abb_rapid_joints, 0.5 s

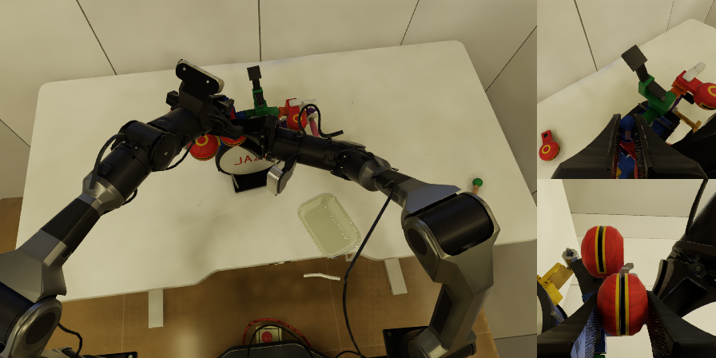R joints 21 114 -66 -60 -61 -55, 400 21 227, 35 94 1, -4 1 100, 39. L joints -33 97 -83 -2 22 5, 438 37 267, 70 -46 -55, -57 -82 -4, 12. Camera -7 -15 868, 43 -3 -90, -7 -100 -1
T_ROB_R: MoveAbsJ [20.6,113.9,-65.8,-59.5,-61.5,-55.5], vmax, fine, tool0;
T_ROB_R: g_MoveTo 39.2;
T_ROB_L: MoveAbsJ [-32.8,96.8,-82.6,-2.2,21.8,5.4], vmax, fine, tool0;
T_ROB_L: g_MoveTo 11.6;

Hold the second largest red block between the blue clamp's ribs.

T_ROB_R: g_MoveTo 0.0;
T_ROB_L: MoveAbsJ [-32.8,97.1,-81.7,-2.5,21.4,5.8], vmax, fine, tool0;
T_ROB_L: g_MoveTo 0.0;
